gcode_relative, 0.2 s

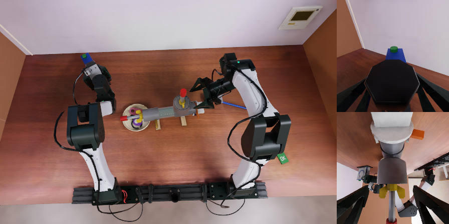R 362 -98 183, -9 76 -65, -99 -12 0, 76. L 570 370 116, 85 51 -13, 52 -86 1, 70. Camera 37 15 903, 35 0 -94, -4 -100 -1

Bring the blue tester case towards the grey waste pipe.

T1 G91 G1 X0.0 Y0.0 Z0.0 A0.0 B0.0 C0.0 S76.1
T2 G91 G1 X-0.5 Y0.3 Z0.0 A0.0 B0.0 C0.0 S70.2
